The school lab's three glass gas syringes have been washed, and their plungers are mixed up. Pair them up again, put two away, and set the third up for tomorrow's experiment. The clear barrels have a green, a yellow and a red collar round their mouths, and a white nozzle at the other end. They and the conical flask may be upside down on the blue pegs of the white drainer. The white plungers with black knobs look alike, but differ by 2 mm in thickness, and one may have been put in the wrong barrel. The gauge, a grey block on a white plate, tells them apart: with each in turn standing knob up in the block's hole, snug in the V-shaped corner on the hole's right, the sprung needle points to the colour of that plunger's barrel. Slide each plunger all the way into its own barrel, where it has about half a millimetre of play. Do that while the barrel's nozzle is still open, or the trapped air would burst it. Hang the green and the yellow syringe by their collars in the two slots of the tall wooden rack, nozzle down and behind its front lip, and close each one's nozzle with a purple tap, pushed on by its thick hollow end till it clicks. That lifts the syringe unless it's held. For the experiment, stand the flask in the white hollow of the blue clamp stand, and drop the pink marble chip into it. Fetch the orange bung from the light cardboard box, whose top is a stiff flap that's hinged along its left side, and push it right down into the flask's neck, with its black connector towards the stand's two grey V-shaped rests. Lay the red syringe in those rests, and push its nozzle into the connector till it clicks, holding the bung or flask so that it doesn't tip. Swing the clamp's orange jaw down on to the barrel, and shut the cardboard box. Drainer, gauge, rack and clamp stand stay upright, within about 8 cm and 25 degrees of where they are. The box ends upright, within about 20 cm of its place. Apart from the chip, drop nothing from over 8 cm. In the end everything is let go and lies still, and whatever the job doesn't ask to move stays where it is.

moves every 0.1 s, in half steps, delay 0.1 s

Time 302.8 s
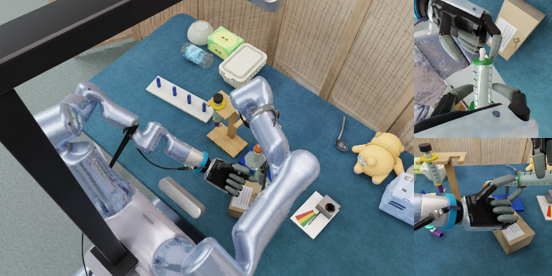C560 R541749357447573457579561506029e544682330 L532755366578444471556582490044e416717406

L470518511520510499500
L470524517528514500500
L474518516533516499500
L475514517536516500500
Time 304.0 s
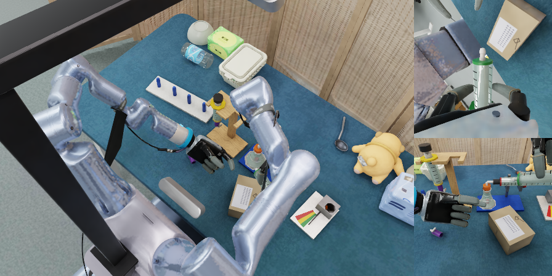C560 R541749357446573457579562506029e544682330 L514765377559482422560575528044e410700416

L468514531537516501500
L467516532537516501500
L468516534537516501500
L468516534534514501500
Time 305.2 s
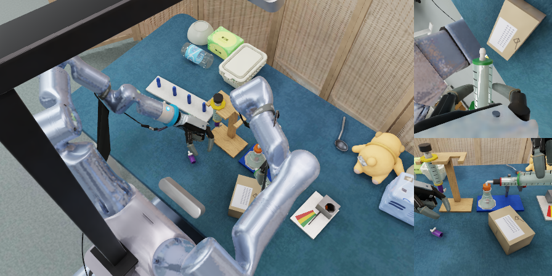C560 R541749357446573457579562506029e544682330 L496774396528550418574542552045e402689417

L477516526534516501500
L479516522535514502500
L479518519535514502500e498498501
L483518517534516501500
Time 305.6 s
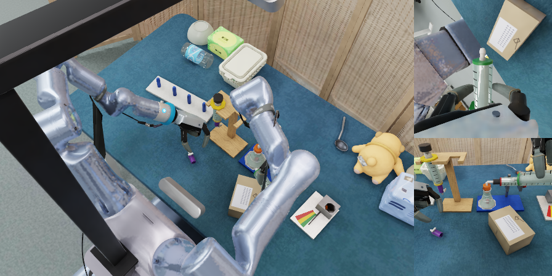C560 R541749357446573457579562506029e544682330 L491778401519571432580529552045e399689416

L484518518535518502500
L486520509534516504500
L491520505535516502500
L496520501534516501500
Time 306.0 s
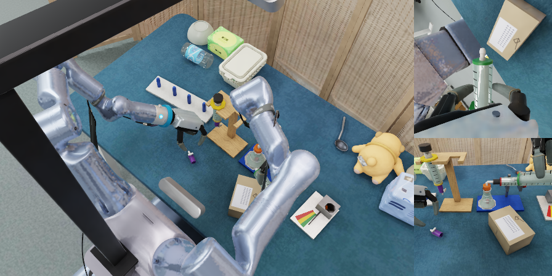C560 R541749357446573457579562506029e544682330 L488782405510587451586517548045e400690416

L496520498531516500500
L498514494518508501500
L501512494507504499500
L501514494506502501500
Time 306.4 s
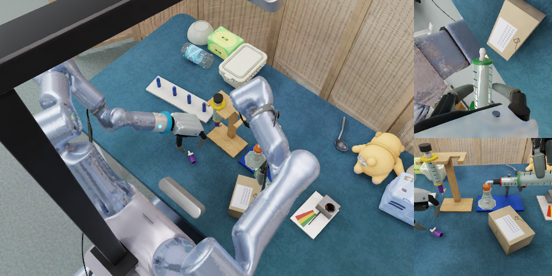C560 R541749357446573457579562506029e544682330 L487785405506594468590509543045e401695415

L499516493506502501500
L501514492504504499500
L499514496506504501500
L499514496506502501500
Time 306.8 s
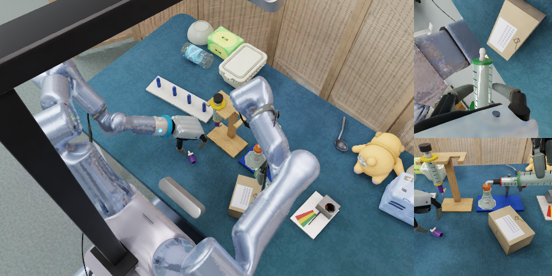C560 R541749357446573457579562506029e544682330 L487788404505596472591507541045e401698414

L501510494
L500504497
hold
hold
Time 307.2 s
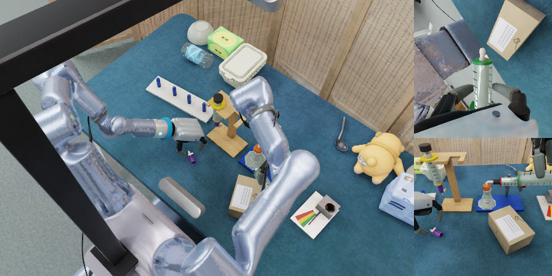C560 R541749357446573457579562506029e544682330 L487789403505596473591507541045e402700414

hold
L499516496501502502483
L499526493501502502483
L500524490500500500493
L501520489
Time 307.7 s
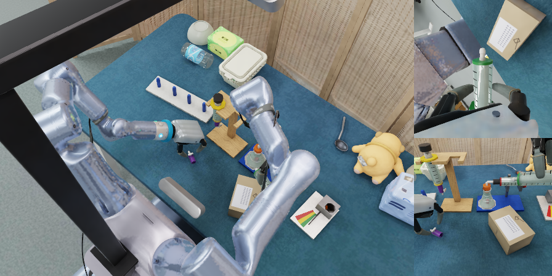C560 R541749357446573457579562506029e544682330 L487792403504597475591507540035e402702413

L501518492
L501516494
L501514494
L499508493
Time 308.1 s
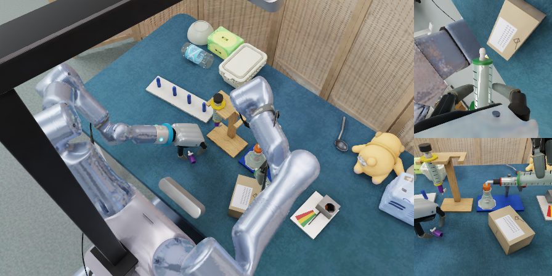C560 R541749357446573457579562506029e544682330 L487795402504597475591506541035e402705411

L499508493
L501512494
L502512493
L501506494
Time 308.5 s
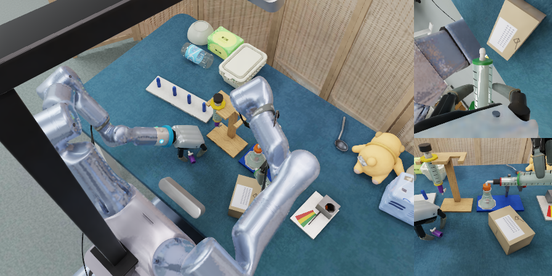C560 R541749357446573457579562506029e544682330 L487797402504597475591506541035e402707410

L499502496
L499502496
L499502496
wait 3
L500500500498500501468
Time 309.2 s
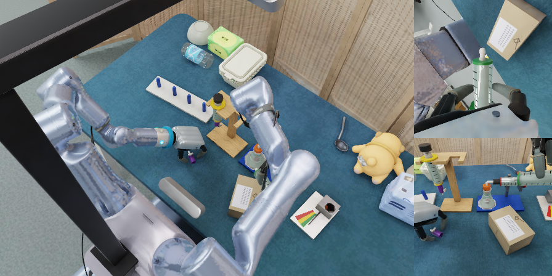C560 R541749357446573457579562506029e544682330 L487798401504597474591507540035e402707410

L500500500498500501468
L501500502500502500489
L501500502500500500489
L500500503500500500489
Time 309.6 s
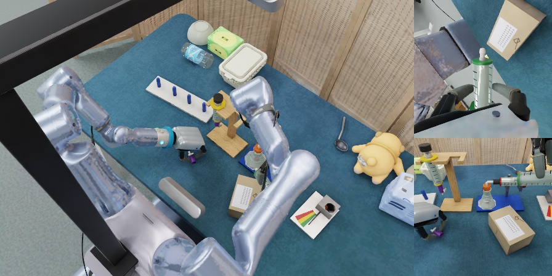C560 R541749357446573457579562506029e544682330 L488798401504596474591507540016e403707410

hold
hold
R512490498502494499490 L498476501497498500490
R522480498503486500490 L498452501496496498490
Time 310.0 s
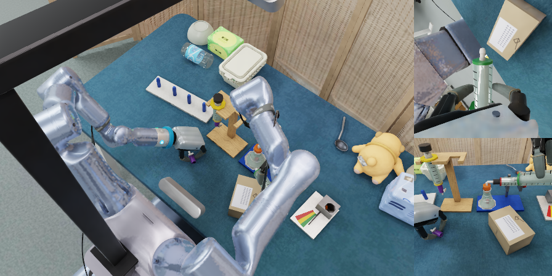C560 R541749357447573457579561507029e544682330 L487797401504596473591508540016e402706411

R517480512504476499490 L500452503483490495490
R507484528509468498490e507466497 L495464504472484494490
R498486542509462498490e498464501 L489470506471482495490
R496484547507462499490 L488470502469482497490
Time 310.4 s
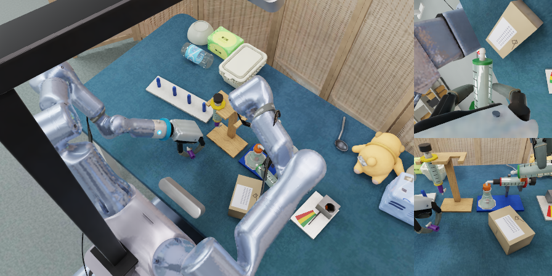C560 R543745360457575450575561525029e546678329 L487789401510591460588511547016e399699413

R488488556510464500490 L486466501468482495490
R487488557510466500490 L486464501468484495490
R484488559510464500490 L483466501469484497490
R483488562510464500490 L484464500469484497490
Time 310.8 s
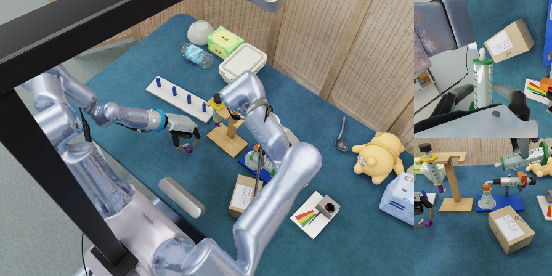C560 R541743370469577444567559545029e544674330 L485783401518580443582519554016e393694412

R482490566510466500490 L482462499466484496490
R480490565510466500490 L482460499466484496490
R476492563510464500490 L482460499468484498490
R475492561511464501490 L483458498469484500490
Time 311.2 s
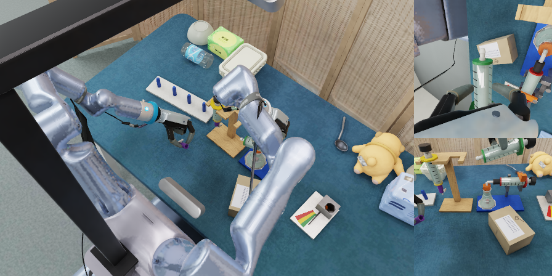C560 R538741382485581443552556565029e541673333 L481775401529563428576531558016e386688410

R473492558511464501490 L485458497467484501490
R473492555511466501490 L485458497467484501490
R470492552511466501490 L486458499467484501490
R471492550513466500490 L486456499467484501490
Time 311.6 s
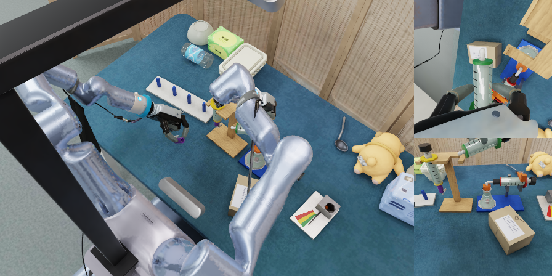C560 R532738395501585448529550582029e540672333 L478765401540542418567547557016e383679409

R468492546514464501490 L486456499467484501490
R468492544513464503490 L487458500467482504490
R466492540511466501490 L490458500467482504490
R462490539511466501490 L492460499470484504490
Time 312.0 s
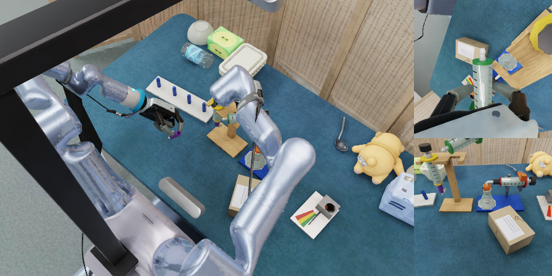C560 R526736405514589457506542590029e541673333 L476756401551522417559562552016e381671408

R459492536513464503490 L492460499468484505490
R460492533514464501490 L493462501468482505490
R457492530514466501490 L496464501468482505490
R454490529513466503490 L496464501468482505490
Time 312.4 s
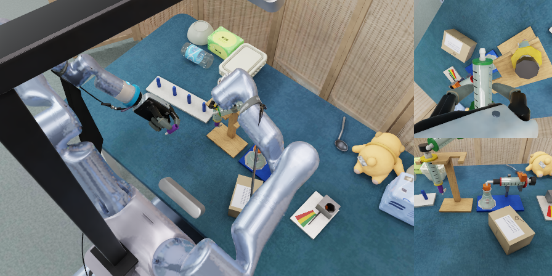C560 R518734412524592471482534592029e543675332 L475747401562504421550575543016e383663408

R452488526513466503490 L498466504469482507490
R450488525514466501490 L499468506469482507490
R450488520513466500490 L503472507471482505490
R448488519514466501490 L505474506469482507490
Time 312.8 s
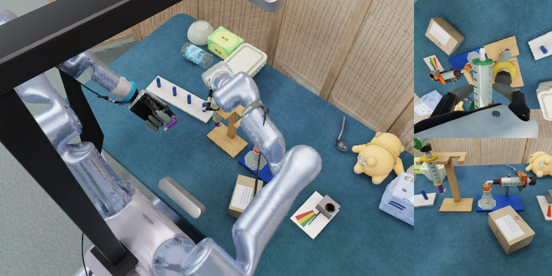C560 R509732417531594487459526587029e544677331 L475740402573489432542586531016e386656407

R450488517513468503490 L506478508472482507490
R459492513510474502490 L506484508478486505490
R466492509507480502490 L506490508483488504490
R481496505504490502490 L503494503491494502490
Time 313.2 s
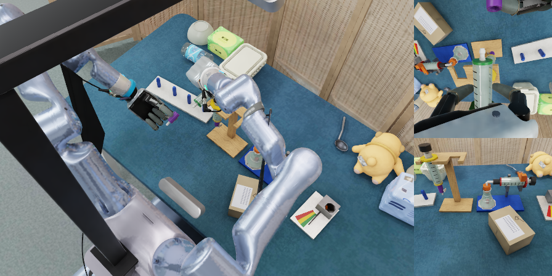C560 R501729420533594501442520579029e544679331 L476736404581481444535591520016e388653408

R483496504504492502490 L505496503496498501490
R481496505506490501490 L509496508494496502490
R481496505504490502490 L509494508494496502490
R483496504503490500490 L505496506
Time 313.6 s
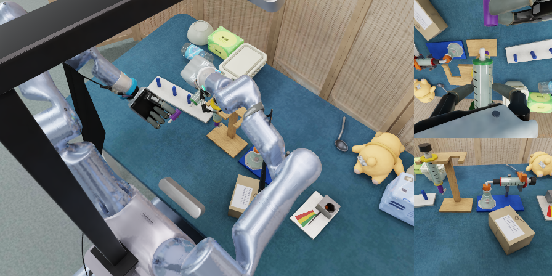C560 R497728421533594508435517574029e544680331 L478735406583479449533593516016e390652408

R485496504501492502490 L505496506496498501490
R483494504504492502490 L506496508
R484496503504492502490 L507496505496498501490
R488498502501494502490 L504498502
